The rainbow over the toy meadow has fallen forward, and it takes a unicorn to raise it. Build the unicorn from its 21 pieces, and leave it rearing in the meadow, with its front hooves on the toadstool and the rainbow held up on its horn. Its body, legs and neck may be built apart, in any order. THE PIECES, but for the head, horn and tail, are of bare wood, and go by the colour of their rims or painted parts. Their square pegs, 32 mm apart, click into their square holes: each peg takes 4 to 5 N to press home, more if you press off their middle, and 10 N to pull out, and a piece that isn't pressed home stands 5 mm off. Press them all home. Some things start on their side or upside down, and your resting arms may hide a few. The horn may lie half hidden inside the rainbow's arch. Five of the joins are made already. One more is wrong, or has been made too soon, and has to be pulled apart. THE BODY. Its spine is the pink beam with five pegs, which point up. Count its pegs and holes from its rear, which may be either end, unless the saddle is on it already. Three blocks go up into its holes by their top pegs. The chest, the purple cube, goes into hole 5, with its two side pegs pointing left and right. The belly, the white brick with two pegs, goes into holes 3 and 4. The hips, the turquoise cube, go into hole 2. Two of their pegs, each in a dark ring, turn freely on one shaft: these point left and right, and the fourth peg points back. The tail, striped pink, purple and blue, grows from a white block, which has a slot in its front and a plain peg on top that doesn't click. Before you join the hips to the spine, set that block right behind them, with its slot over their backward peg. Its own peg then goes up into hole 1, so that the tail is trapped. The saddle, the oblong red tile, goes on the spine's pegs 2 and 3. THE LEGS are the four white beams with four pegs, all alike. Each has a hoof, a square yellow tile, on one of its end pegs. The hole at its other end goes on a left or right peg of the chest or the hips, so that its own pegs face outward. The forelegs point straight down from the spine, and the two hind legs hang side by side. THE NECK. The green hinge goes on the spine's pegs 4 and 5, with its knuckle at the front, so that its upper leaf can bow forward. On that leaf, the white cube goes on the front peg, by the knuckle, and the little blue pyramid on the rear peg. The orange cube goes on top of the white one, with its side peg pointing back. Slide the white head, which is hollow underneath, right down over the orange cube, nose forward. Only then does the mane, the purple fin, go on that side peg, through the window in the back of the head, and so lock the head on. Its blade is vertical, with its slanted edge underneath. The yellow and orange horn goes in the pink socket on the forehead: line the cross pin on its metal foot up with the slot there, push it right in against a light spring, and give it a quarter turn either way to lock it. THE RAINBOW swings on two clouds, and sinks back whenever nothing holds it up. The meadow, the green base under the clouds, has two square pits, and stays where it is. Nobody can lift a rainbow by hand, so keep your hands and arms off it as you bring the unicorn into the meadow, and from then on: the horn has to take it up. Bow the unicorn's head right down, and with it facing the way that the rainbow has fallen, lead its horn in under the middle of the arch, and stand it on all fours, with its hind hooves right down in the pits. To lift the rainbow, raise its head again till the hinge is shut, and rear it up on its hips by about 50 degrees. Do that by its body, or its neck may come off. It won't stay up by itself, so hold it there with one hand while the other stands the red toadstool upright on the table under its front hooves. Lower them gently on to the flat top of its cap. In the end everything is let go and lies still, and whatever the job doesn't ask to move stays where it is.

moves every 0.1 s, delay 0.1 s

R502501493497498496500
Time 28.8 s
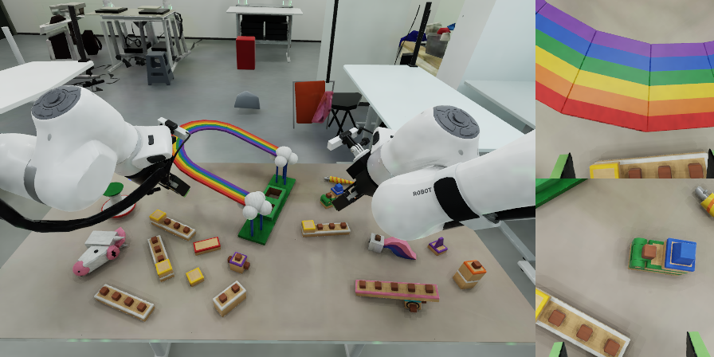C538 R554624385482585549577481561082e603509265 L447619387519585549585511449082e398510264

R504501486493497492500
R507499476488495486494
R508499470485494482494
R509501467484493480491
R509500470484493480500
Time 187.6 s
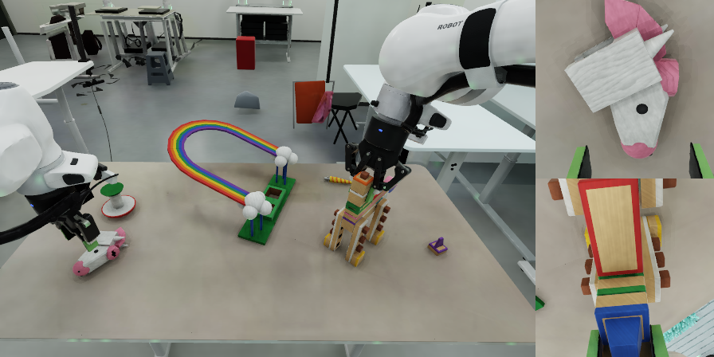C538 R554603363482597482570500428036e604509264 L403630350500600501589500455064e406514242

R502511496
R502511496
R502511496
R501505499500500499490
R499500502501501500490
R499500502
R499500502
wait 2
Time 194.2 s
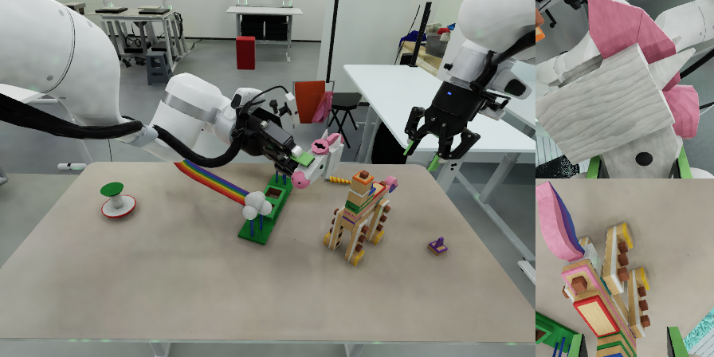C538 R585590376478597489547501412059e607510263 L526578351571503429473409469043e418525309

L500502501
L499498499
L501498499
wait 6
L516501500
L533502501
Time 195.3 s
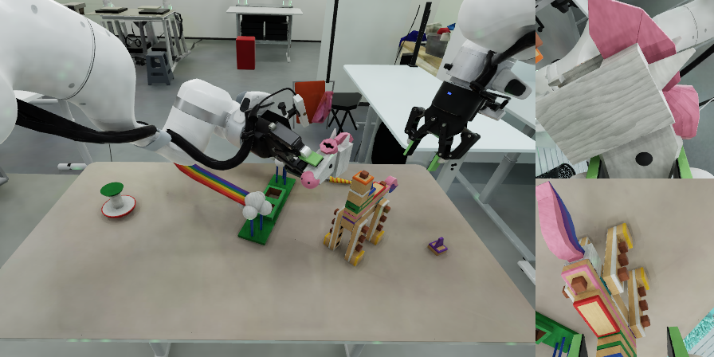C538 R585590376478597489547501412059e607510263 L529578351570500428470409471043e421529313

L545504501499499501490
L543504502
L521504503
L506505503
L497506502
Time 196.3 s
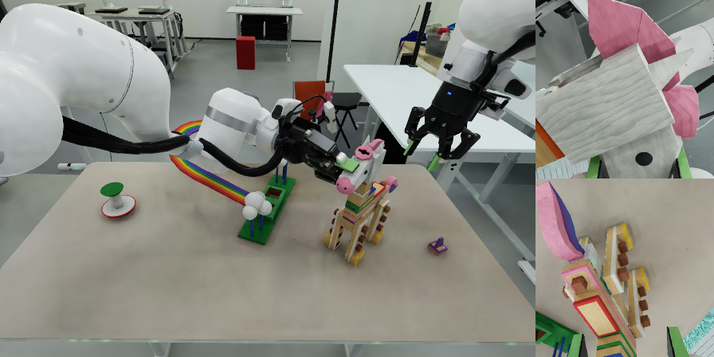C538 R585590376478597489547501412059e607510263 L545582352570500429470409471042e427535318

L500509500
L500503501
hold
hold
hold
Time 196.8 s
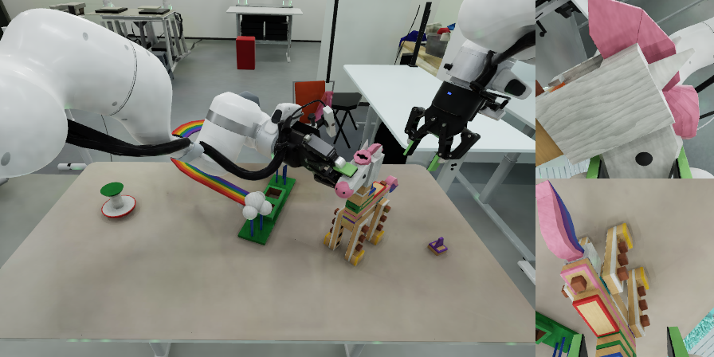C538 R585590376478597489547501412059e607510263 L545584352570499429470409471042e427536318

hold
L500507500
L500513500
L500518500500500501490
L499518500
L499516500500501500490
L499516500
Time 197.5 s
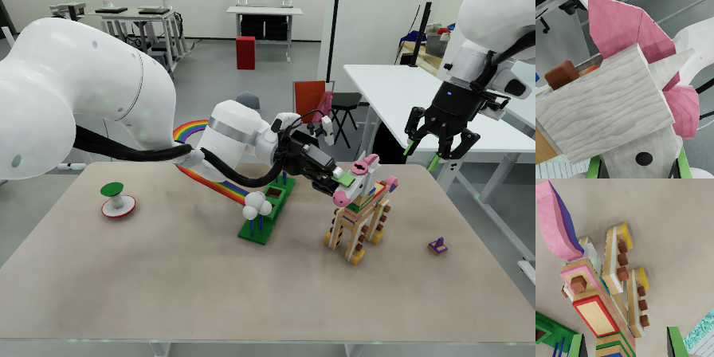C538 R585590376478597489547501412059e607510263 L545590352570500429472409471042e428537320

L500511500
L500506500
L500506500
L500506500
L500504500
L500501500
hold
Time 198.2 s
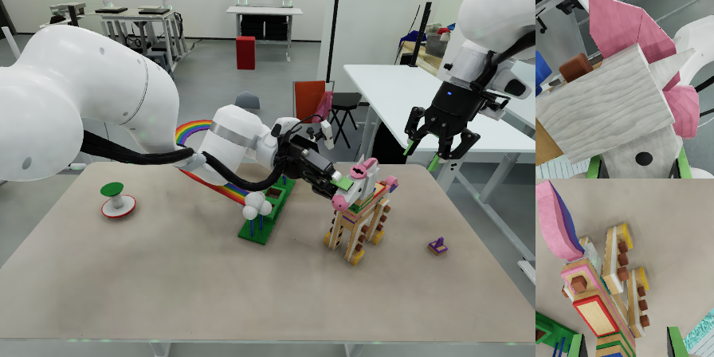C538 R585590376478597489547501412059e607510263 L545592352569499428470409472042e429539321

hold
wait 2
R504509497502501496500
R509517494504501491500
R516531487508502483489
R521536484510503479489
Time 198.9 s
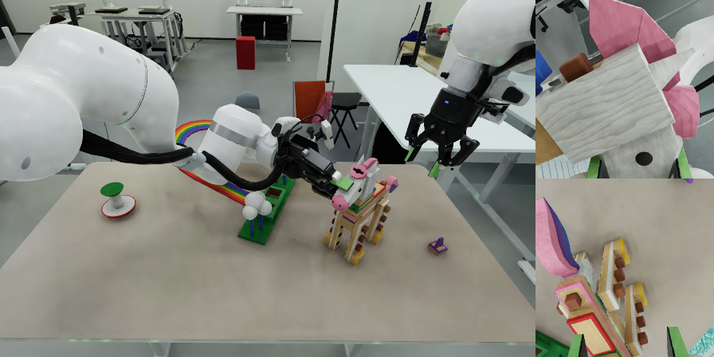C538 R588595374486599493546500411057e607510260 L545592352569500428471409472042e429539321

R524541482511503477484
R524540483511503477493
R524539485511503477486
R523539484511503477492
R523538486510503479491
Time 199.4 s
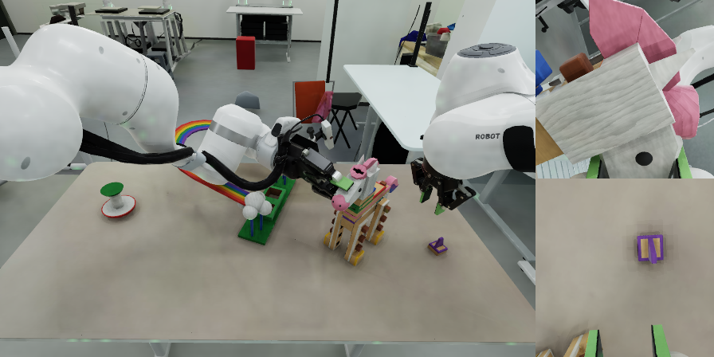C538 R599615366526596511541499409035e602512247 L545592352570500428471409472042e429539321

R523537488510502480500
R517525496506501489500
R511516501502501496500
R506503505
R503501502
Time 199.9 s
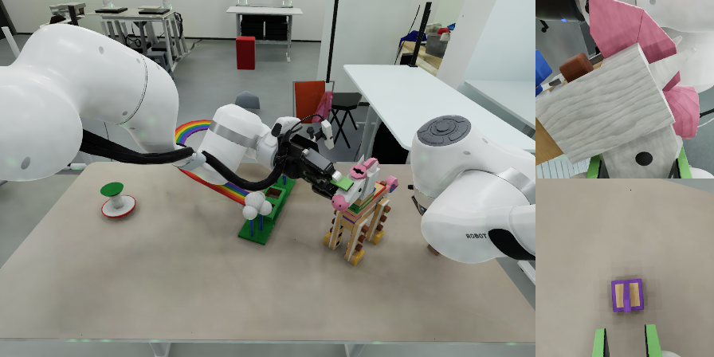C538 R607629362546587519539500408029e595513247 L545592352570500428471409472042e429539321

hold
hold
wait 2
R509513503
R516527506
R517533508
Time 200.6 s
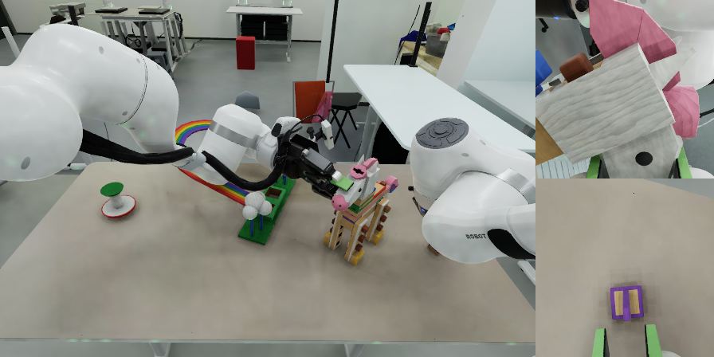C538 R608630362547586519538499408029e595512249 L545592352570500428471409472042e429539321

R513526508
R508512505
R505508504
R502504503
R500502502
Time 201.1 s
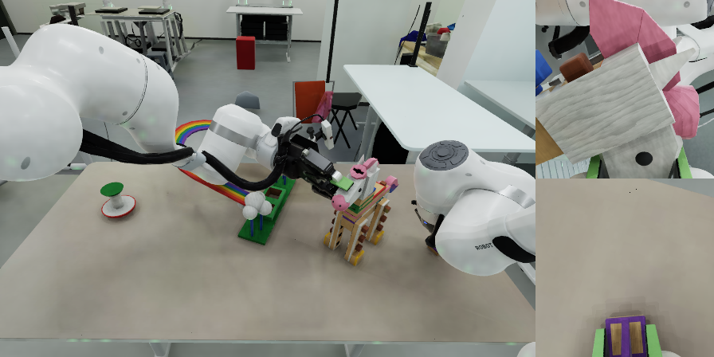C538 R614642365547586519538499408029e595510262 L545592352570500428471409472042e429539321

hold
hold
hold
hold
R500500501500500500471
R500500500500500500471
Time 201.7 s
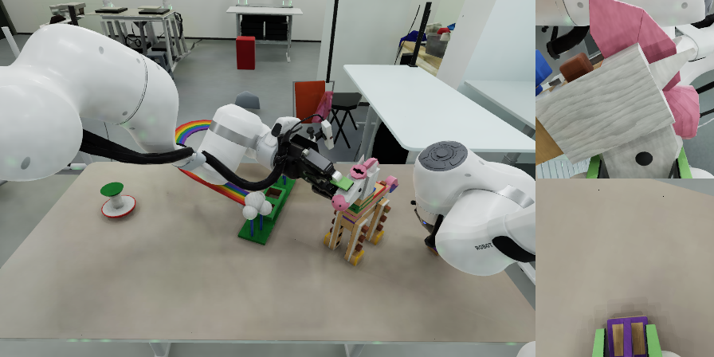C538 R614642365547586519538500408029e595510263 L545592352570500428471409472042e429539321

R500500500500500500474
R500500500500500500484
R500500500500500500493
R500500500500500500494
R500489500500500500494
R500478500
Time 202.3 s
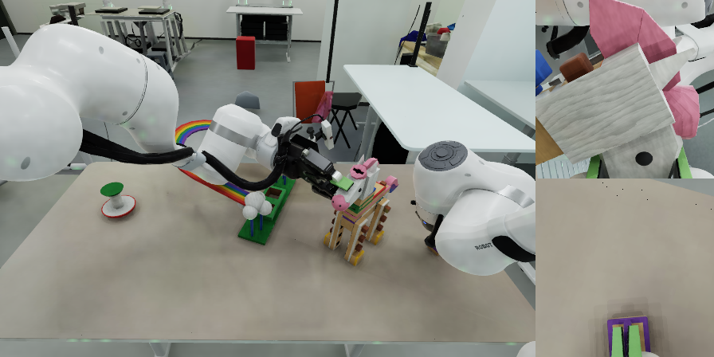C538 R614642365547586519538500408006e595510263 L545592352570500428471409472042e429539321

R493463500496498507494
R484459500491497513494
R477465503486496520494
R474474504484495522494
R473480505484495525494
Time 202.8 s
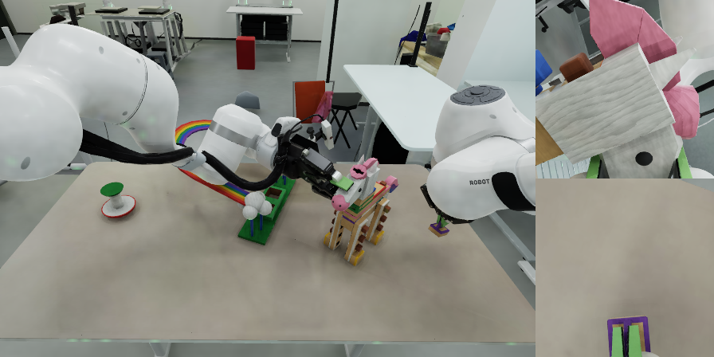C538 R608625367528596509543496410006e600511252 L545592352570500428471409472042e429539321

R474478505485495524494
R472476505485494524494
R472477505484494523494
R473477506484495524494
R474476506485495524494
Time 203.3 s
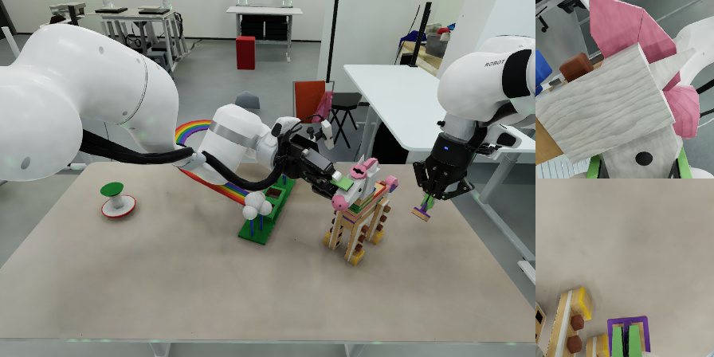C538 R595614369487597482554492416006e606510266 L545592352570500428471409472042e429539321

R474474506485495524494
R474474506485495523494
R473475507485494523494
R474475507485494523494
R475474506485495523494
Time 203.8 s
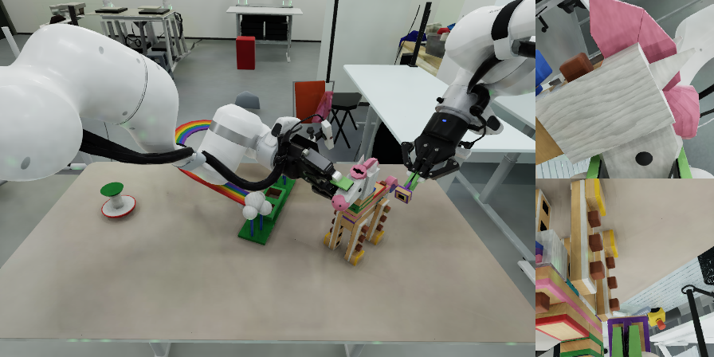C538 R581602371453575454564494423006e606512288 L545592352570500428471409472042e429539321

R475473507485495524494
R480481501491497516494
R486490498496498508494
R492494495
R496496497
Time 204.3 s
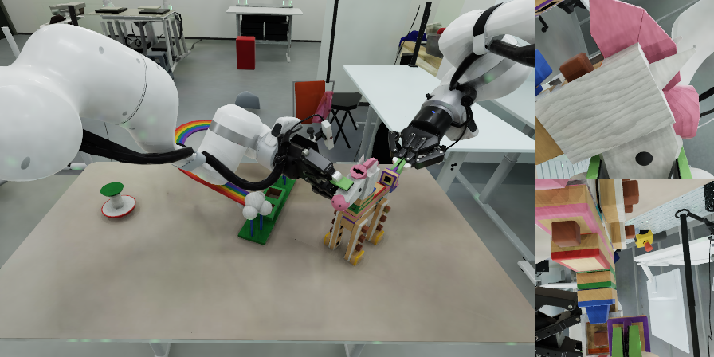C538 R572594372438551440570499428006e606518304 L545592352570500428471409472042e429539321

hold
hold
hold
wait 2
R489499508
R480499516
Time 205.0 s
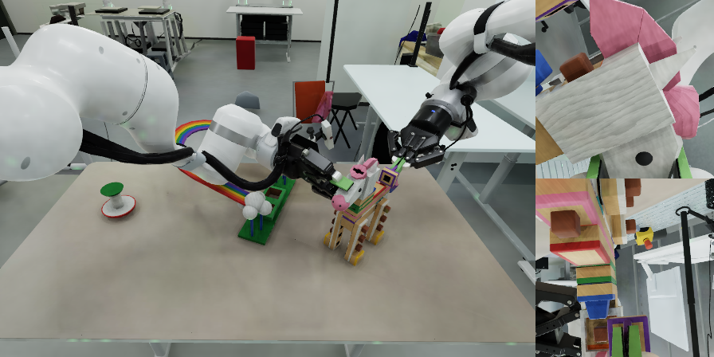C538 R571593372438550440570500428006e606518304 L545592352570500428471409472042e429539321

R483500513
R494501504
R502499498
R499498497
R497500497
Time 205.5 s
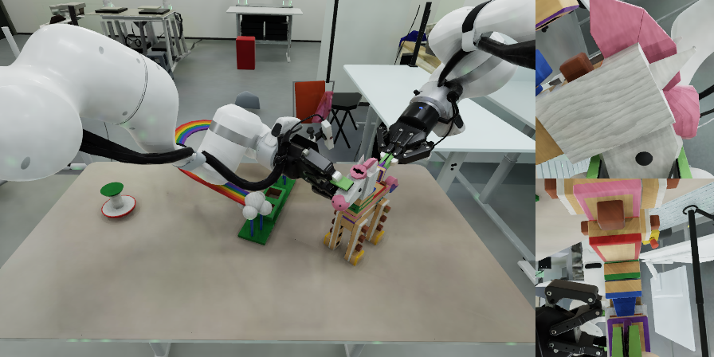C538 R566593375438550440570500428006e604519306 L545592352570500428471409472042e429539321

R497501498
R494500495
R490499491
R491500493
R495501499
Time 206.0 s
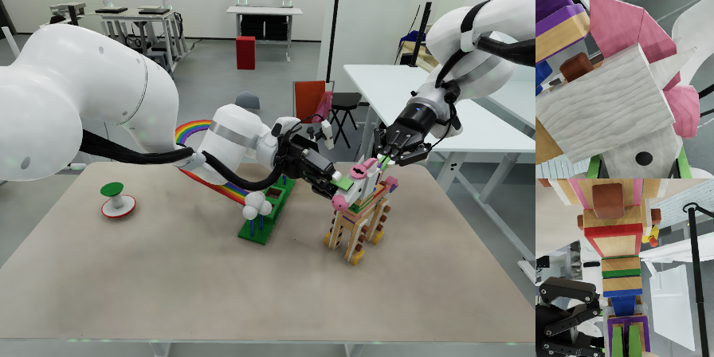C538 R563593372438550440570500428006e604518304 L545592352570500428471409472042e429539321

R499501502
hold
R499501499
R497501498
R496501497
R495501496
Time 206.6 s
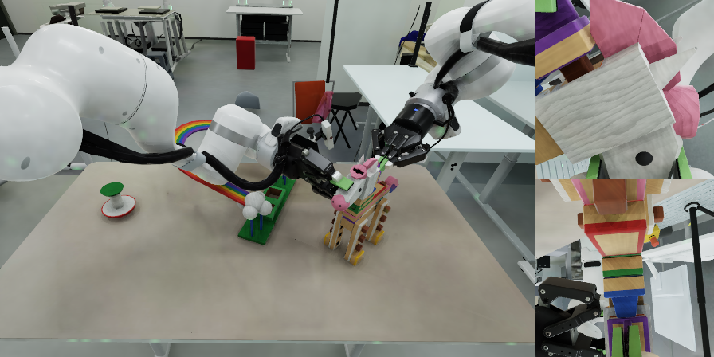C538 R562593372438550440570500428006e604518303 L545592352570500428471409472042e429539321

R497501497
R499500499
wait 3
R498500497 L501501501
R495500495499499500494 L501501503501499499490
R493500493 L501501505
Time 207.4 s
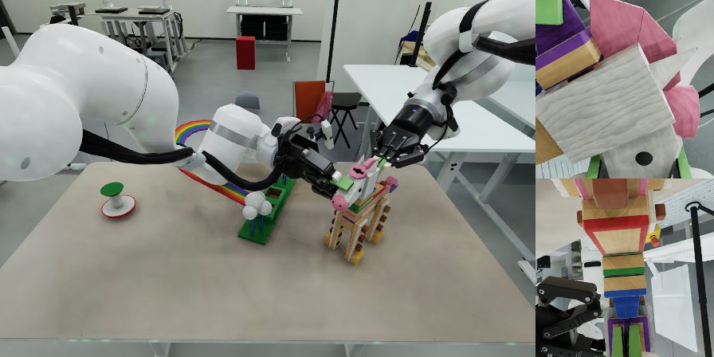C538 R560593371438550440570500428006e604517302 L545592352570500428471409472042e429539321

R492499492 L502500506
R494499494 L502500506
R495500494 L502500506
R495500495 L503500507
R495500495 L503500507
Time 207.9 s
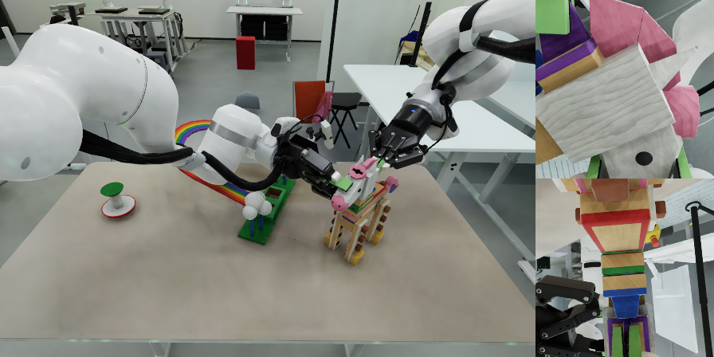C538 R559593370438551440570500428006e603517301 L544592352569500428470409472042e429539321

R499501499 L502500503
R504501503500500500494 L502500500500500500490
R504501503
R503501502
R502501502
R502501502
R502501502
R502501502
R502501502
R502501502
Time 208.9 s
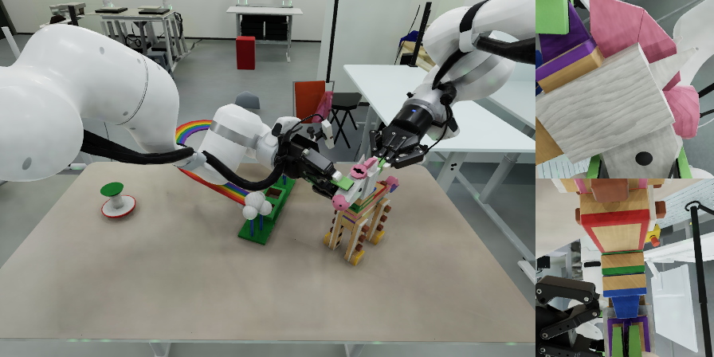C538 R560593370438550440570500428006e604517301 L545592352570500428471409471042e429539321

R501501501
hold
hold
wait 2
R501501501500500500522
R501501501500500500522
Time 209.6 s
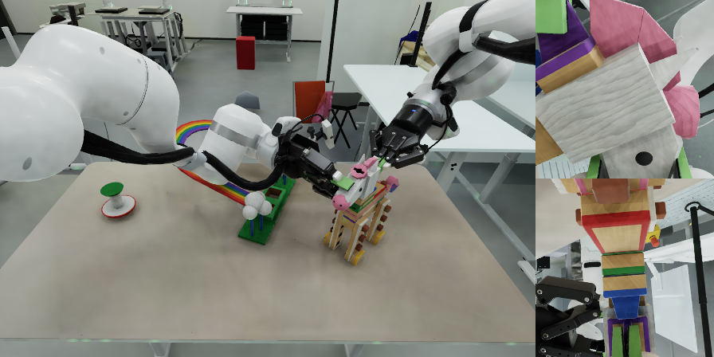C538 R560593371438550440570500428007e604517302 L545592352570500428471409471042e429539321

R501501500500500500521
R496497496499500501511
R502492504
R511488511
R521482520
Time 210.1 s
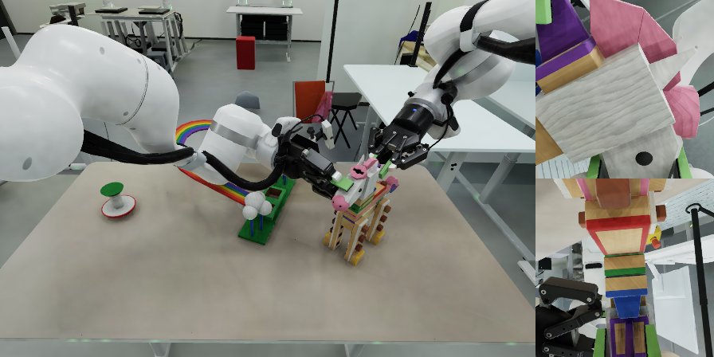C538 R562592372438551441569500428028e604518303 L545592352569500428470409472042e429539321

R525479523
R516487515
R505495504
R497502498
R498501499
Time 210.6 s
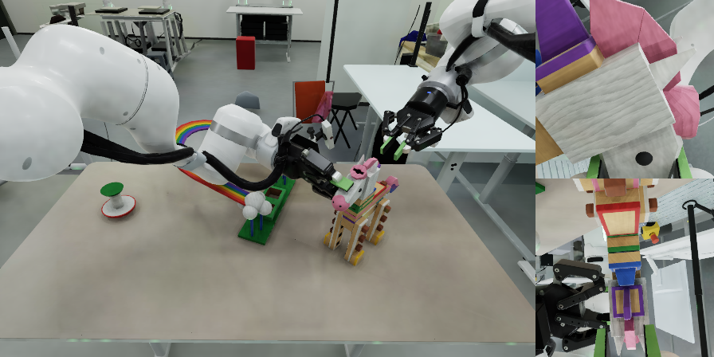C538 R569586379438550440569500428028e606521308 L545592352569500428470409472042e429539321

hold
hold
hold
hold
hold
L500500500500500500522
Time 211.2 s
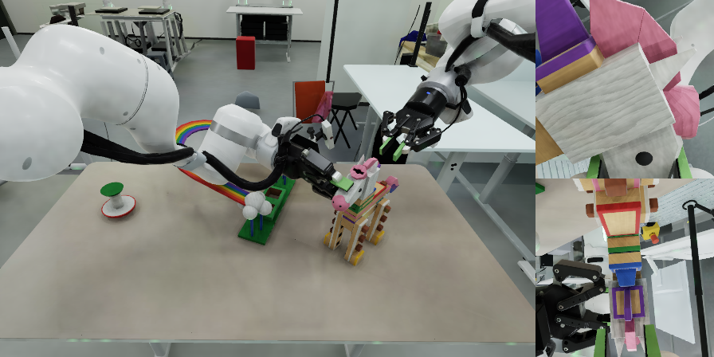C538 R569586379438550440569500428028e605520308 L545592352569500428470409472042e429539321

L500500500500500500522
L500500500500500500522
L500498500500500499516
L492495508500500499508
L485496515
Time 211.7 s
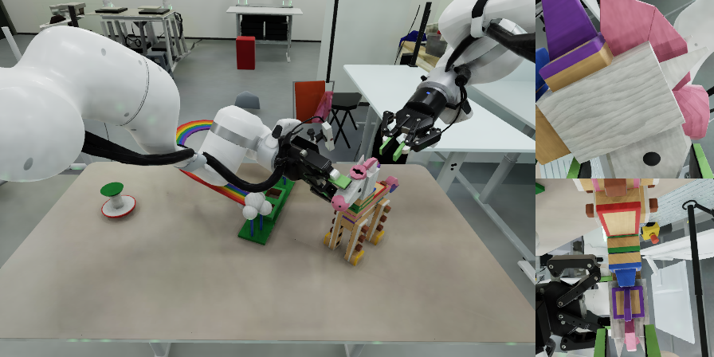C538 R569586379438550440569500428028e605520308 L545593352569500428471409471064e429539321

L475498525
L472500528
L483499517
L495499505
L503500497
